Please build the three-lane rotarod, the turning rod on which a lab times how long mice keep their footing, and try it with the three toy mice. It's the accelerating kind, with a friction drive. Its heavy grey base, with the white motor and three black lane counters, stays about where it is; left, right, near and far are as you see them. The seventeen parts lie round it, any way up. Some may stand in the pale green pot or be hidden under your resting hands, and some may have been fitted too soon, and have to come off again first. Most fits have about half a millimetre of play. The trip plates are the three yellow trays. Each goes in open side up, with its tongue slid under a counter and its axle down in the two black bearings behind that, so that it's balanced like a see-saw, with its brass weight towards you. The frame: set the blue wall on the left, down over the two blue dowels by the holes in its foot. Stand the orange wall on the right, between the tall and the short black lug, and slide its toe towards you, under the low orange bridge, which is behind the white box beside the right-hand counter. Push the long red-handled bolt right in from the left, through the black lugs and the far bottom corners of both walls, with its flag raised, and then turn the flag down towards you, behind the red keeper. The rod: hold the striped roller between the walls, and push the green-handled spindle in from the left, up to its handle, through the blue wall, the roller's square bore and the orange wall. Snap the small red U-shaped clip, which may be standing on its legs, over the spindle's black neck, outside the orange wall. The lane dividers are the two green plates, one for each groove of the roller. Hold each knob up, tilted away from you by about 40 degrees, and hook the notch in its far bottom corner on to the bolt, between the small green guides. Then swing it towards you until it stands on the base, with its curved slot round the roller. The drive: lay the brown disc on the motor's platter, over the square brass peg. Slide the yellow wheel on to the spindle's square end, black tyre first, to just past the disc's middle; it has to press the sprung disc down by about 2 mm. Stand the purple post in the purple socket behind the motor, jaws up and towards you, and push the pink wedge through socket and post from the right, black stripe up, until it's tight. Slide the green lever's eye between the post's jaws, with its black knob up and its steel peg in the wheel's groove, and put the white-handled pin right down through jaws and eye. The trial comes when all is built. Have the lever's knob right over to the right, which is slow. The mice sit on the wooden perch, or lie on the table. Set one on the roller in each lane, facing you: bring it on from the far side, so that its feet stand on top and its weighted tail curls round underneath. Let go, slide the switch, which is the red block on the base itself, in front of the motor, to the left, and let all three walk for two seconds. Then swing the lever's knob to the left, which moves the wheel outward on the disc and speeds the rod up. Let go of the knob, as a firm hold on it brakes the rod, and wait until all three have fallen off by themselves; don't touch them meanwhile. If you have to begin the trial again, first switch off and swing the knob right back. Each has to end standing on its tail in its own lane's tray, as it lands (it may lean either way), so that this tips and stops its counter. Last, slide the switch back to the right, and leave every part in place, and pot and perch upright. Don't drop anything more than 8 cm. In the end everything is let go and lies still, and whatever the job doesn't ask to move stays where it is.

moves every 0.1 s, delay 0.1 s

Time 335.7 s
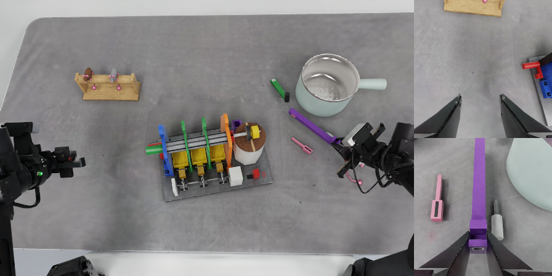C565 R579705341453569555568488572014 L418665316510581558599488501033

R489482513507484486490
R488481513507484486490
R486482512508483487490
R485482512508483487490
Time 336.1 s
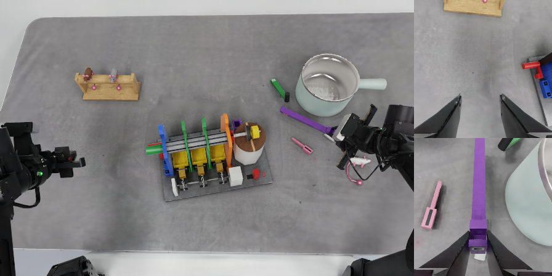C565 R576700347457574552549472582014 L418665316510581558599488501033

R484482512507483487490
R484482511507483487490
R483483510507484487490
R482483509506484487490
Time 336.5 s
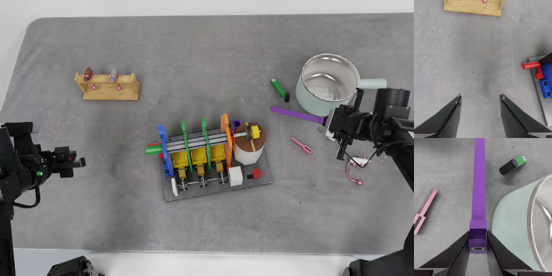C565 R571694351461578550526457587014 L418665316510581558599488501033

R481482510507483488490
R481483509507483488490
R480483508506483488490
R479482507506483487490
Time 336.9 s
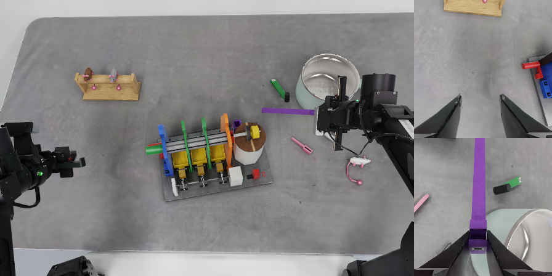C565 R564688355465580548500448586014 L418665316510581558599488501033

R479482506506483488490
R479482505506483488490
R479482505506483488490
R478481504507483488490
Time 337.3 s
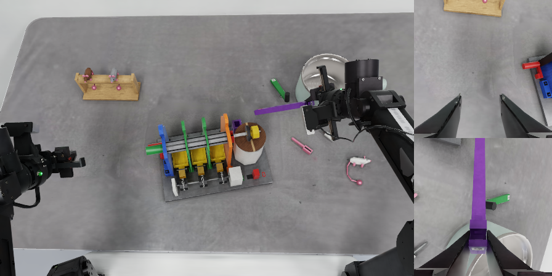C565 R557681358470583548473445579014 L418665316510581558599488501033

R477482503506483488490
R477481502506483488490
R478481501506484487490
R478481500506484487490
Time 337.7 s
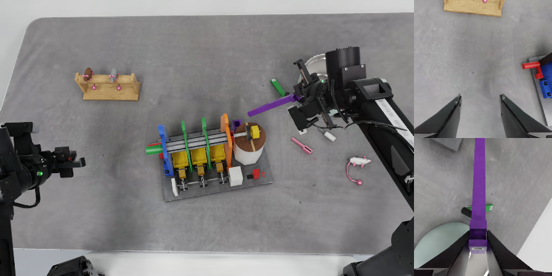C565 R548674359475583549449446566014 L418665316510581558599488501033

R477481500506483488490
R477481499506483488490
R477481498506483488490
R478481497506483487490
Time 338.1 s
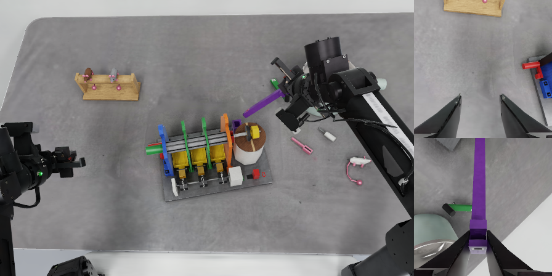C565 R540667360479583551428452549014 L418665316510581558599488501033

R477481496506483487490
R477481495506483487490
R477480495506484487490
R478481494506484487490
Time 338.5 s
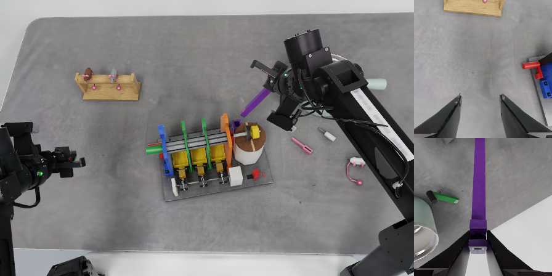C565 R532660359483582554413462531014 L418665316510581558599488501033

R478481493506483487490
R478482492505483487490
R477482492506484486490
R478486491506485486490
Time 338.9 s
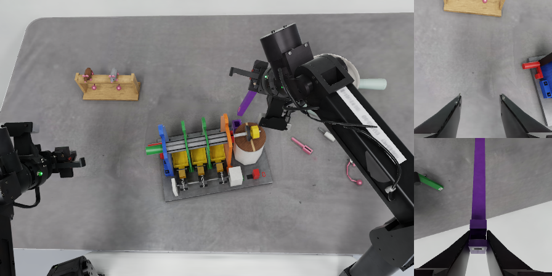C565 R523653356486581557403476510014 L418665316510581558599488501033

R480490491505486488490
R485493494503489491490
R489499494503490492490
R493504494504491492490
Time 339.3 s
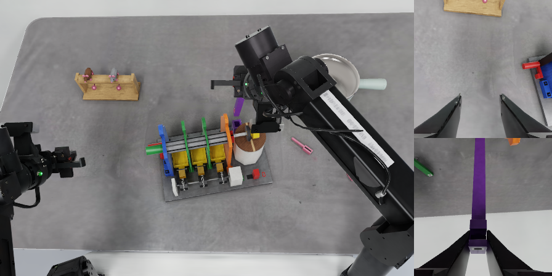C565 R515650353487579560401490493014 L418665316510581558599488501033

R494505494504492493490
R494500495504493495490
R495498497503495498490
R497500499501497499490
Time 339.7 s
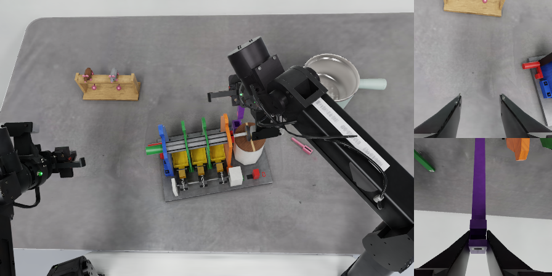C565 R514653351490578561401499485014 L418665316510581558599488501033

R498503500
R499505500
R499504500
hold
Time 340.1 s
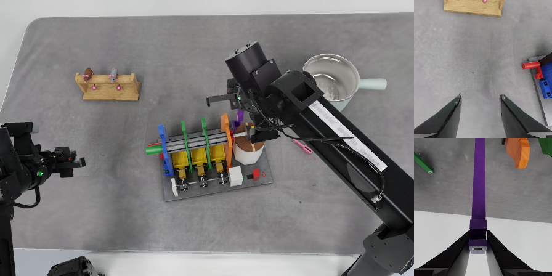C565 R514655351490579561401501483014 L418665316510581558599488501033

R498496500
R498497499
R499497499
R499498499
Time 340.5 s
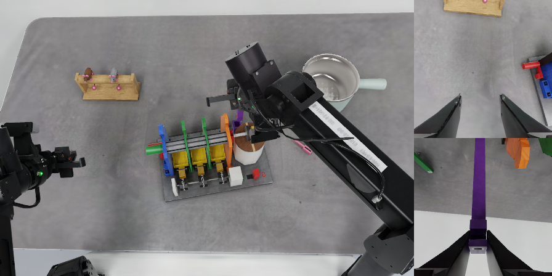C565 R514655351490578562401501483014 L418665316510581558599488501033

hold
hold
hold
hold
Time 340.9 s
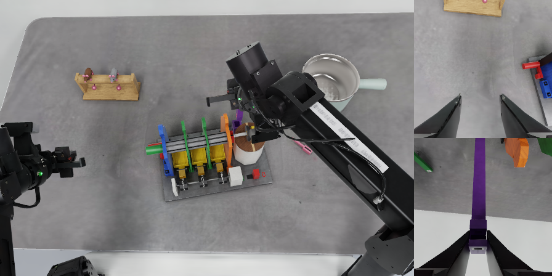C565 R513654351489578562402500482014 L418665316510581558599488501033

hold
R500505500
R500510501
R500508501
R499507501
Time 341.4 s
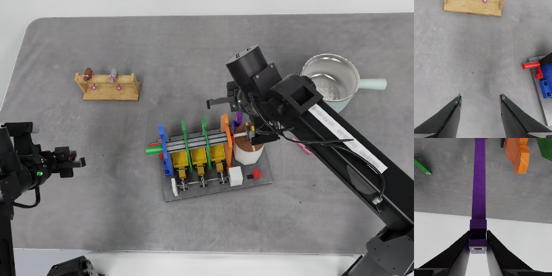C565 R513657351489578561402500482014 L418665316510581558599488501033

R499507501
R499509501
R499505501
R499503501
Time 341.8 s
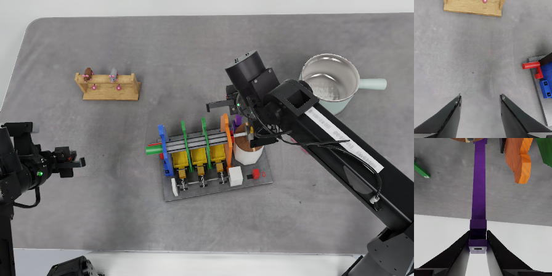C565 R513660351489578561402500482014 L418665316510581558599488501033

R500505501
R500508500
R500507500
R499502501
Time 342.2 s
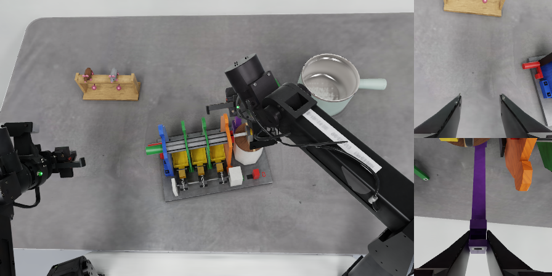C565 R513662351489578561402500482014 L418665316510581558599488501033

hold
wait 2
R500500502
R501502503
R500502502
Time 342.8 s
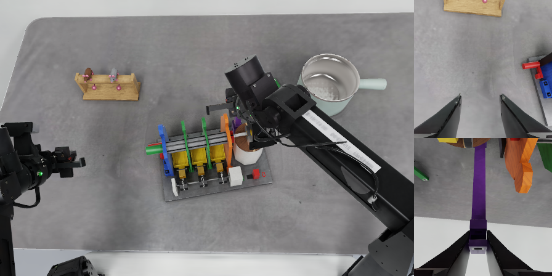C565 R513663351488578562402500482014 L418665316510581558599488501033

R501502501
R501503500
R501505501
R501505501
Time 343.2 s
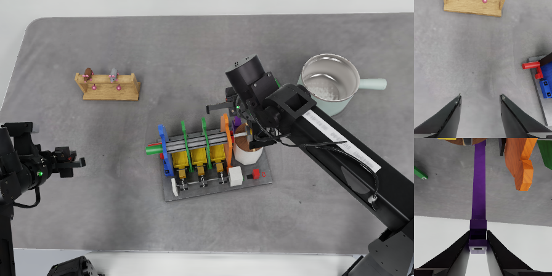C565 R513663351488578562402500482014 L418665316510581558599488501033

R501504501
R501504501
R501504501
R501504501
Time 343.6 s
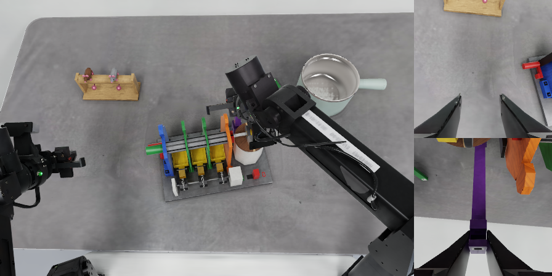C565 R513664351488578562402500482014 L418665316510581558599488501033

R500505501
R500504500
R500503499
R500503499
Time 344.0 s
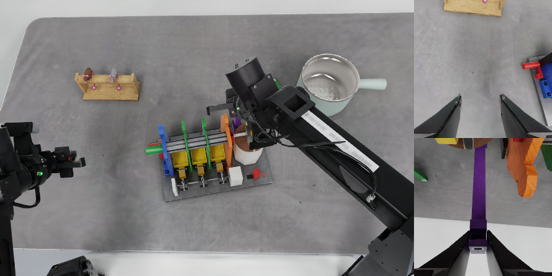C565 R513664352488578562402500482014 L418665316510581558599488501033

R500503498
R500506498
R500508499
R500506499
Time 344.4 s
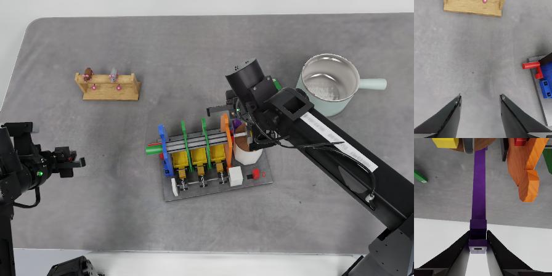C565 R513666352488578562402500482014 L418665316510581558599488501033

R500506499
R500508499
R500507499
R500507499
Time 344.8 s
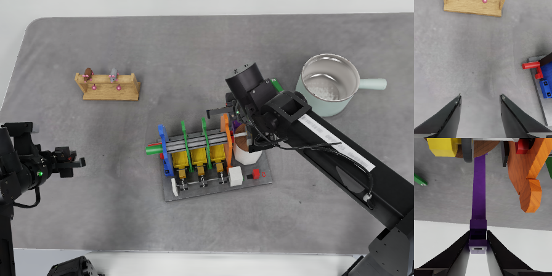C565 R513668352489578562402500482014 L418665316510581558599488501033

R500507499
R500506498
R500506499
R500507499
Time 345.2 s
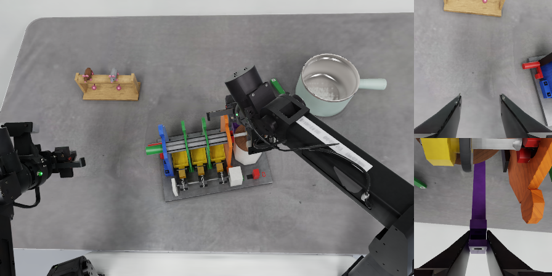C565 R513670351489578562402500482014 L418665316510581558599488501033

R500506499
R500507499
R500508499
R500507499
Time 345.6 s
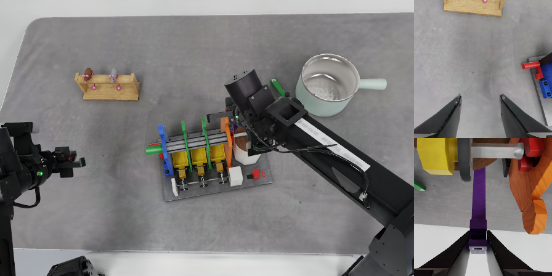C565 R513673351489578562402500482014 L418665316510581558599488501033

R500507499
R500508499
R500507499
R500504499
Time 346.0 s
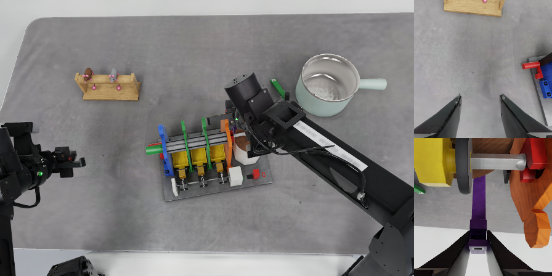C565 R513675351489578562402500482014 L418665316510581558599488501033

R500502499
R500502499
R500502499
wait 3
R500501499499499500514
R500501499499499500512
R500501499499500500509
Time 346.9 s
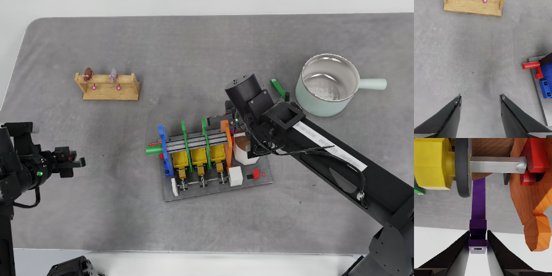C565 R513675351488578562402500481020 L418665316510581558599488501033

hold
hold
hold
R502494497
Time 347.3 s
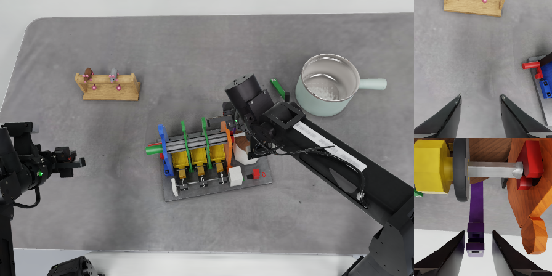C565 R513676351488578561402499481024 L418665316510581558599488501033

R503488492
R503483488
R503480487
R503483486498506505500
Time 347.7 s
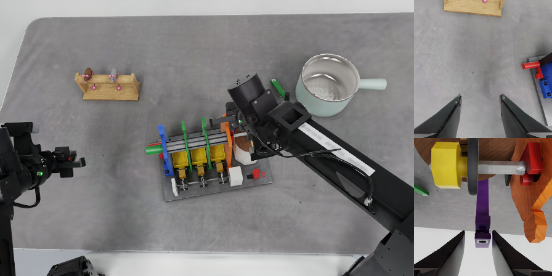C565 R515672348489578561402500481024 L418665316510581558599488501033

R506486485495511510500
R511491485493515513518
R513494485492515515518
R515500487491516515511
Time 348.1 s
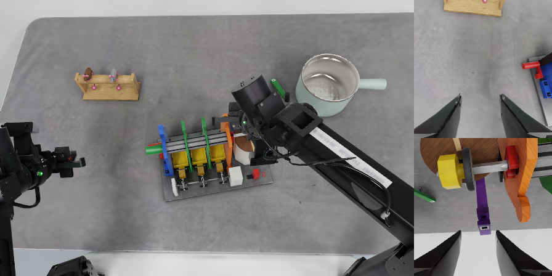C565 R517667343488580559401489494036 L418665316510581558599488501033

R516505489491516514500
R515508491491516514500
R515508491492515515500
R515509493492515515500
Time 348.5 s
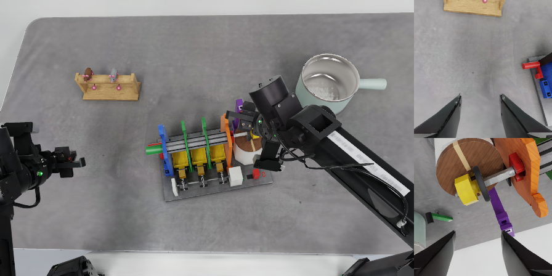C565 R524669340486584553405474516042 L418665316510581558599488501033

R513508494493515516500
R512509496493516516500
R512509496492516516500
R511509497492516516500
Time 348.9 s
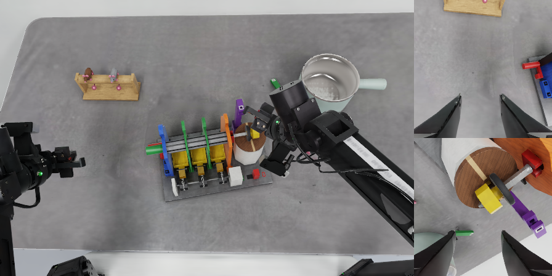C565 R530674338482586548416461537042 L418665316510581558599488501033

R511509497493515516500
R511509497493515516500
R511509498493515516500
R510509498493515516500
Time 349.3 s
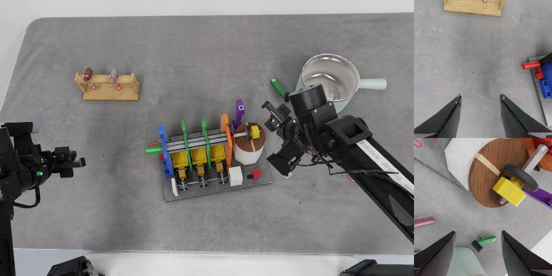C565 R537678337477587544433453557042 L418665316510581558599488501033

R510509498493515516500
R510509498493515516500
R510509499493515516500
R509509499493515516500
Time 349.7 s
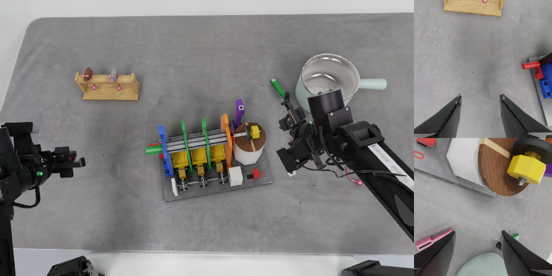C565 R543683336471586541454450573042 L418665316510581558599488501033

R509509499493515516500
R509509499493515516500
R510509499494515516500
R510508499494515516500
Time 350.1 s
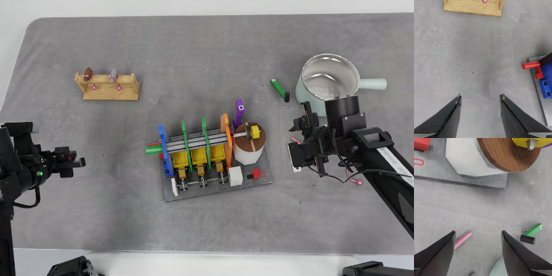C565 R548689336465585539478452585042 L418665316510581558599488501033

R510508500494515516500
R509508500494515516500
R509509500493515516500
R510509500493515516500
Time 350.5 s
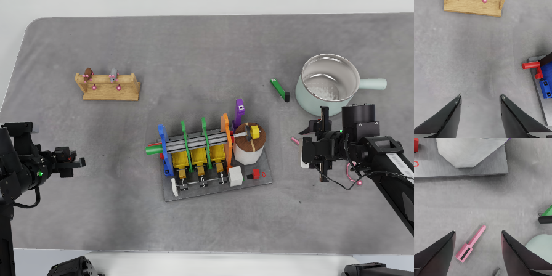C565 R554694335459582540504458591042 L418665316510581558599488501033

R510509500493515516500
R510509500494515516500
R510509500494515516500
R510509500494515516500
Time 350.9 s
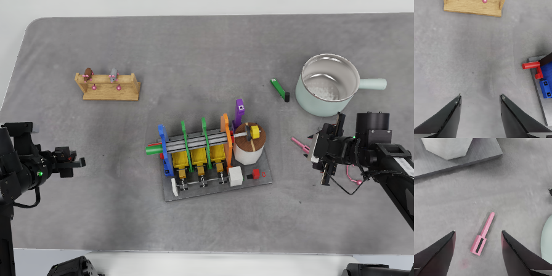C565 R560699335453578542529469591042 L418665316510581558599488501033

R511508500493514516500
R505503500496509511500
R504502500497508510500
R504503500497508510500
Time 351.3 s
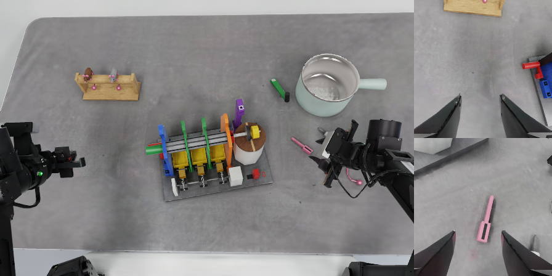C565 R565703334450574544548482586042 L418665316510581558599488501033

R506504500497509510500
R502501500498505507500
R501500501499504506500
R502500500499504507500
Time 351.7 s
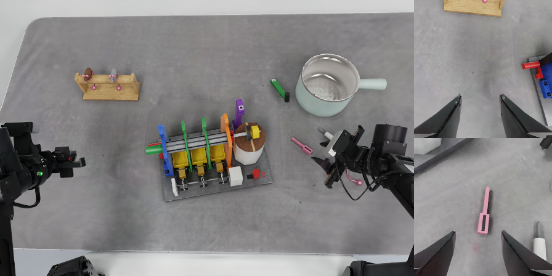C565 R567705334448572545557490582042 L418665316510581558599488501033

R504501500499505507500
R503501499498505507500
R503501500498505507500
R501500500499503506500
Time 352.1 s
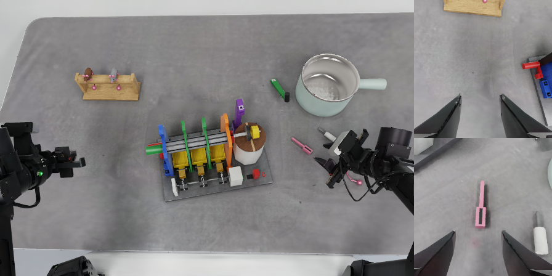C565 R570706333447571547563496578042 L418665316510581558599488501033

R498499500500501504500
R497497500
R497497501
R497497500
